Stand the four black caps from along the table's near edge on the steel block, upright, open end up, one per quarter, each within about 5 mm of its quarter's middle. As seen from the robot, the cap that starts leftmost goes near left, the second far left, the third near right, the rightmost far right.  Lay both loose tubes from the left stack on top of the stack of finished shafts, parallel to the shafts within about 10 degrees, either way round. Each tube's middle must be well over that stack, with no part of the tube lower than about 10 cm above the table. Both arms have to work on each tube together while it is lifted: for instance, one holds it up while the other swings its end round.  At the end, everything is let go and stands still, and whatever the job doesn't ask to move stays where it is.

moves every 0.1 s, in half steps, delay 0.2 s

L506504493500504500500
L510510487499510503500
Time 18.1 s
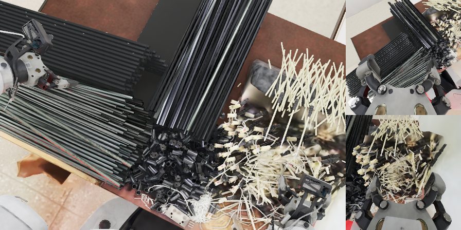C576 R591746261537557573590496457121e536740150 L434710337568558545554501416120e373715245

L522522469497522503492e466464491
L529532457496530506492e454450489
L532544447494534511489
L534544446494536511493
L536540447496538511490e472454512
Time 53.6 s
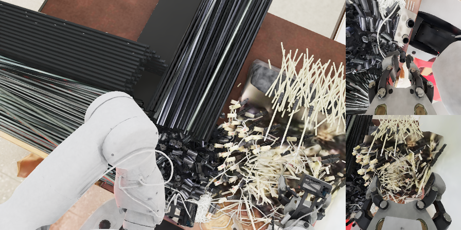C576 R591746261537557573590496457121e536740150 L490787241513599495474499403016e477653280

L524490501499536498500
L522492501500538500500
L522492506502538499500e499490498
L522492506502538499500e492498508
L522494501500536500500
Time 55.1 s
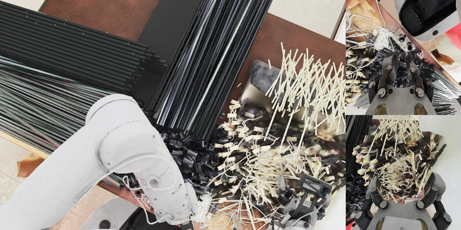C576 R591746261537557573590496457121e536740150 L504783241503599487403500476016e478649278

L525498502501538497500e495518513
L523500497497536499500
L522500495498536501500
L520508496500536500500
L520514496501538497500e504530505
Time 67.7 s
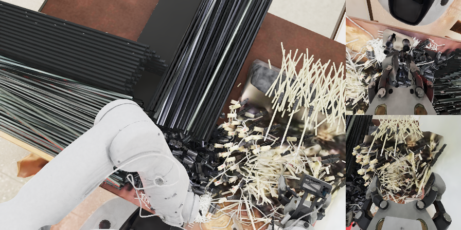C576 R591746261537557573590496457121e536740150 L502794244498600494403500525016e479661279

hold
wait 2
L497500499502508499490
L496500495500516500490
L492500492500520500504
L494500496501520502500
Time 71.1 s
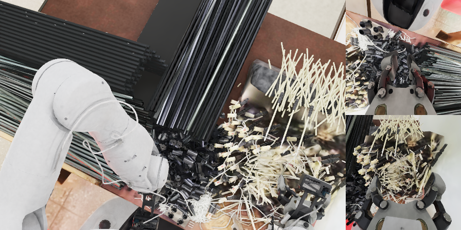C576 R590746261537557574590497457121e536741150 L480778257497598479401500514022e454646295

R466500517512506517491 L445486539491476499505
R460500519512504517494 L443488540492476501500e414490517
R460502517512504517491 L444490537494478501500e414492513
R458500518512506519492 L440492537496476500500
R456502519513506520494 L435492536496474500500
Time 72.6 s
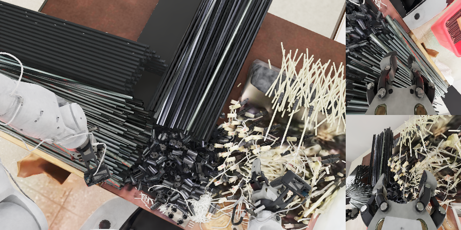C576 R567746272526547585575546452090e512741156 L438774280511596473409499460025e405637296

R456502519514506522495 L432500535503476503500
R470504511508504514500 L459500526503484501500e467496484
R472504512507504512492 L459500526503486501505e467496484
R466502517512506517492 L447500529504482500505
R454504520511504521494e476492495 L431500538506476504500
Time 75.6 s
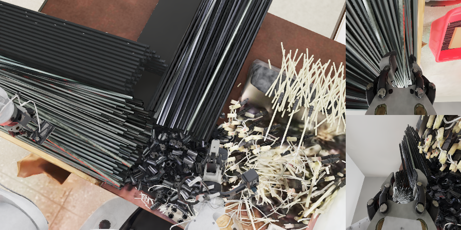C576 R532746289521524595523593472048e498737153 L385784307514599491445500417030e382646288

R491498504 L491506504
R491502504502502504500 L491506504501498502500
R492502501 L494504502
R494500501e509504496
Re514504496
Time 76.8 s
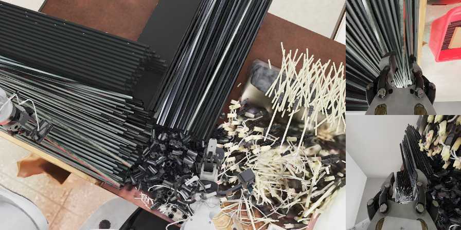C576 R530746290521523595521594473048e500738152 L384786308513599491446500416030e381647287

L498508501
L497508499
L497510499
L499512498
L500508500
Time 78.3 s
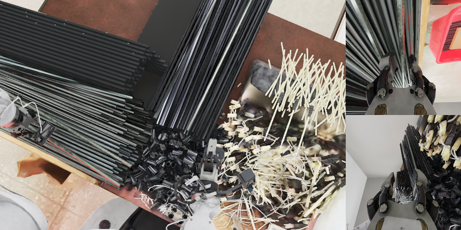C576 R530746290521523595521594473048e500738152 L383792308514599491446500416030e377654286

L500506500
L500504500
L498504501
L498504501
L500500500
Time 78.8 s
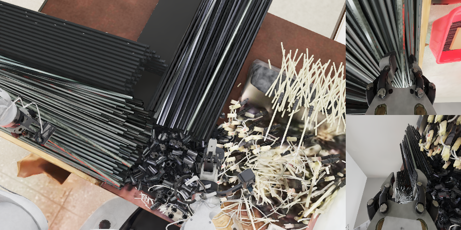C576 R530746290521523595521594473048e500738152 L383793308514599491446500416030e376655285

hold
L500498500
L500496500
hold
L503496501500500500475
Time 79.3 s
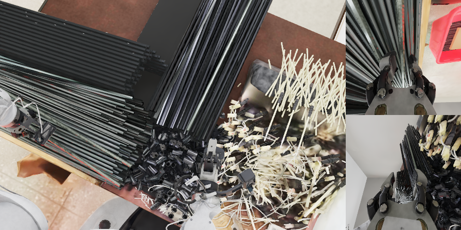C576 R530746290521523595521594473048e500738152 L383793308513599491446500416030e376655285

L503498501500500500475
L503486501500502500484
L503474501500502500494
L506458499500502500494
L509448496500500500494
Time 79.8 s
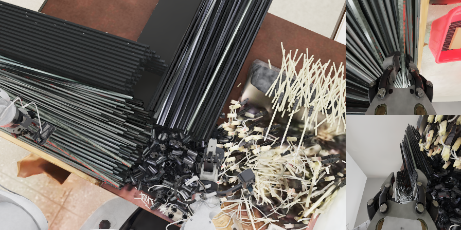C576 R530746290521523595521594473048e500738152 L383791308513599491446499416012e377653286

L515448494
L517454493
L513474494
L506490499
hold
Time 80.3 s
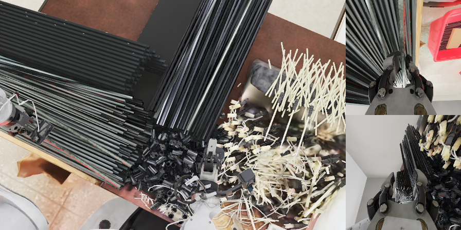C576 R530746290521523595521594473048e500738152 L385781307513599491447499416012e384642288

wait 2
L515494500501496497490
L530492498500492496490
L550486496502486495490
L567480493502480495490
L566480491499480494490
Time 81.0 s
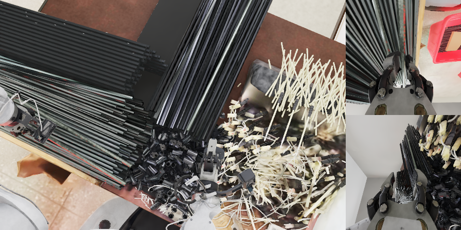C576 R530746290521523595521594473048e500738152 L390779306515599492451500413012e385640287

L566482491499480494490
Re512504497 L570480492502480495490
Re514504496 L577478491504480494490
L548486495502488495490
L548486495502488495490
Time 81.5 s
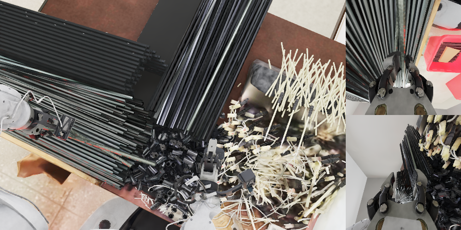C576 R530746290521523595520594473048e501738152 L406774304520598497469503405012e385636286

L560482494502482495490
L579478490504480494490
L549486497503490497490
L550488494502492495490
L560486494503488497490
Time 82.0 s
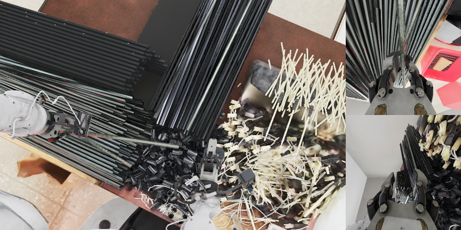C576 R530746290521523595521594473048e502738152 L420771303524597502484506402012e385634284

L580482490504486494490
L551488493502492495490e485512496
L551490493502494495490e481518497
L562488493503492497490
L580484490504492494490
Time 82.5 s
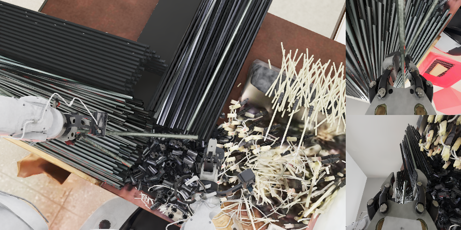C576 R530746290521523595521594473048e502738152 L432768302526596507493509401012e383635284

L551490491501494497490
L550492490501496497490
L561492491503496497490
L579490486502496495490
L550494490e494542511
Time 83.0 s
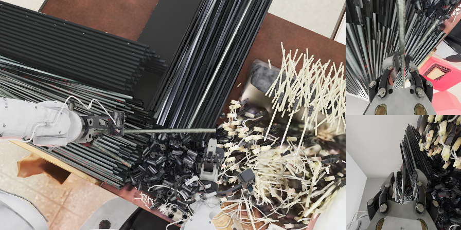C576 R530746290521523595521594473048e502738152 L446765301527596512500512401012e381642285

L550494490501498497490e512528519
L561494491504498498490
L575490487504498498490
L545496487
R504504514500500500495 L545496489502502499490
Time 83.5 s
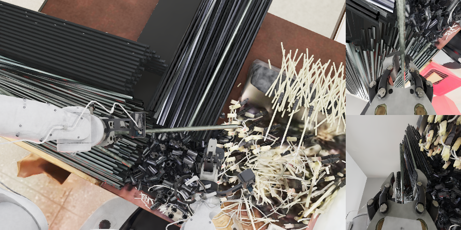C576 R530746290521523595521594473048e502738152 L462763300528595516504515401012e385649291

R507506525500500500495 L560494492504498498490
R505504522 L552494495
R510506535501500502493 L533498495
R513512551501500502494e523510549 L523498497502498499490
R513510546502500499494e525510544 L515498500
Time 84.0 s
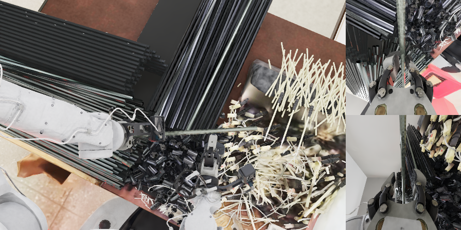C576 R530747294521523595521594473043e503739156 L474761297529594518505517402012e398648298

R510506533 L506500499
R503504516500500500471
R501500506500500500472
R503500501500500500483
R502500499500500500495
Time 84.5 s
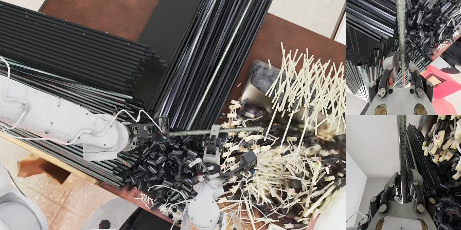C576 R532749302521522595521594474020e506741163 L476761297529594518506518402012e401648299

R502500499500500500495
R500502500500500500495
R504502509500496500504 L503500503498496501490
R506500519500492500500 L508500503497492499490
R514500544500480500490 L519500505496482500490
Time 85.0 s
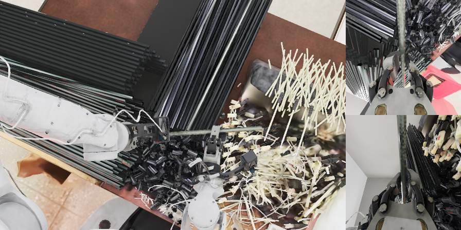C576 R532749302520522595521594474014e507741165 L476761297529594518506517402012e401648299

R518500562500472500490 L527500506493474499490
R523498573499468498504 L537496510494470496490
R519498575499468498500 L537498510494470496490
R515498550501480497500 L527498508497482497490
R510498550502478499490 L527498508494480496490
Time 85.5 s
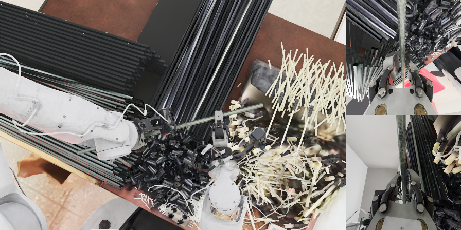C576 R535749315499523597525594478014e519742176 L481761298525595519527512404012e405650301

R504502561500470500490 L530500504492472497490
R511498545499480498504 L527496508497482497490
R506498545499480498500 L527496508496482495490
R497504558500470500500 L528500505493472494490
R498500562500470500500 L534498507495472493490
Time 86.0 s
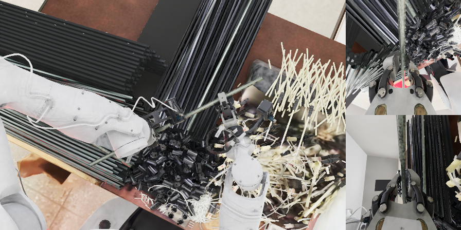C576 R536749327479522595530594485014e532737191 L487761300523596518545506411012e410654303

R499500553497474499500 L530498509496476495490
R497500534497482499500 L521498504497484497490e525492502
R499498522500490500500 L514498503499490498490e524482501
R498500512500496500523 L503498503
R498500505500498500523
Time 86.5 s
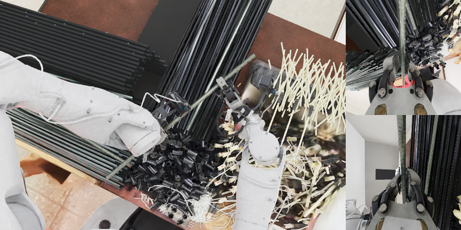C576 R535749339459522589532594491014e541726207 L493761301523595519563500422012e414657304

R498500501500498500516
R496500500
hold
hold
hold
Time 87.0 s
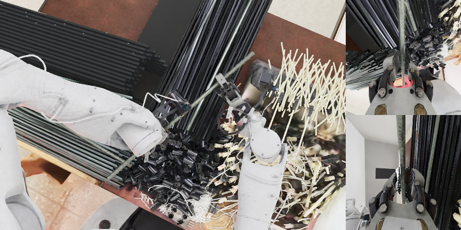C576 R535749340458522588533594492035e542725208 L493761301522595520564501423012e416655304

R503496486500502500500 L506500508497496499490
R511494474500504500500 L510502519495492498490
R519496448500510500500 L521502539493486499490
R521496432498516501500 L525504548491482499490e529490501
R519496427500516500500 L529502553493482499490e533488501
R508498427500520500505 L530502561495480498490
R500502424500526500505 L534504564489478496490
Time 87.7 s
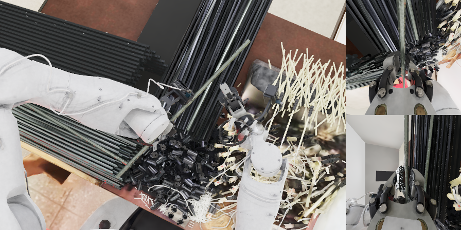C576 R538746330465523591532594489035e540733197 L497762308522596515571495430012e419655304

R488504427501526502500 L532508560489480496490
R486506432500526500500 L532512565490480498490e541504500
R483506435500526500500 L534516564488482497490e550506500
R476504439499524503500 L532514569490484498490
R474506439499524503500 L530520570490486498490
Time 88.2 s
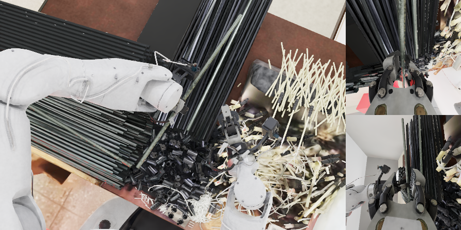C576 R538745313486522597529594483039e528741177 L506763321522597509582487444012e427657305

R475506441500524500500e421498438 L530524561488488497490
R476508445498522501500e426492445 L526522556488490497490
R482506462499514503500 L517516540493492499490e546514491
R487504469499512503506 L514514533495494498490e544510490
R489504470500514500506 L512512532497496499490
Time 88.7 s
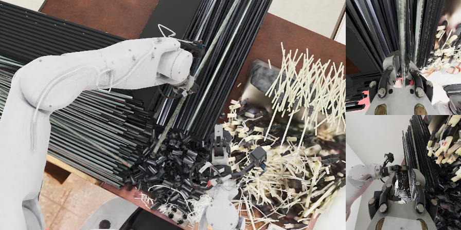C576 R533746300506522597525594477039e512742162 L513767336524597501586479454012e438664304

R487504471498512501500 L510512533497494499490
R488504477499508503500 L509514520496496500490
R492502482501508502500 L509510516
R493504483500506500500 L506506515497498499490e528508490
R493502490 L504504509e525500492
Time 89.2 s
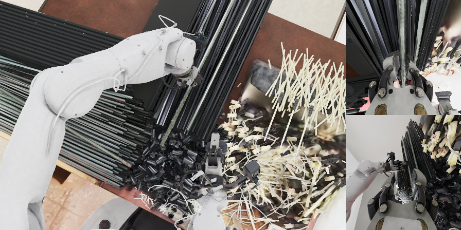C576 R531746293516522596522594475044e506740156 L516770342525597499587476457012e446667302

R497500493500502500500 L497504514
R498502490500504500500 L501502513500498500490
R495502489500504500500 L504504509
R495502489500504500500 L503508507496498500490
R496502491 L505506507
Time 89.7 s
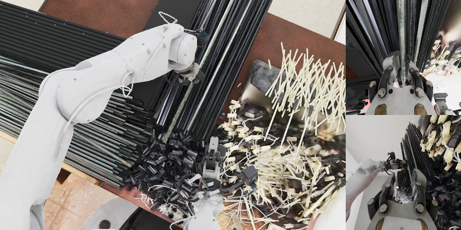C576 R531746291519522596521594474044e503739153 L517771344526597498588475459012e450669300

R498502494 L502504506e515504494
Le509496496
L496500506
L500500504
hold
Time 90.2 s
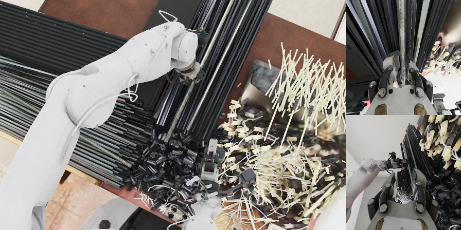C576 R530746290520522595520594474044e502738152 L518772345526596496588474460012e453671299

hold
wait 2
L498504501
L498508501
L497508499
L497510499
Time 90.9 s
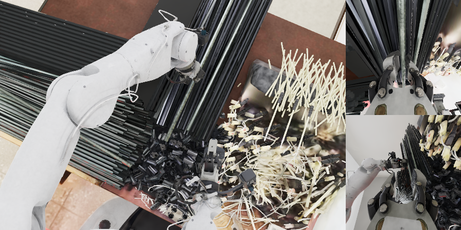C576 R530746290520522595521594474044e502738152 L518772345526596496588474460012e453672299

L498510501
L500510500
L500508500e513496494
L499506498e513494494
L493506505
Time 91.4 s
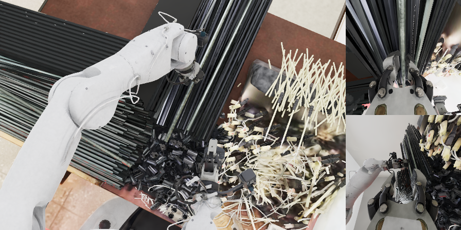C576 R530746290520522595521594474044e502738152 L518774345527596496588474460012e454673299

L496504506
L500500500
L500500500
hold
hold
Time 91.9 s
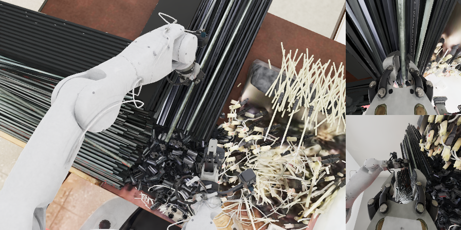C576 R530746290520522595521594474044e502738152 L518774345527596496588474460012e456673298

hold
L498500501500500500514
L500500500500500500514
L500500500500500500512
L496504500500500500505
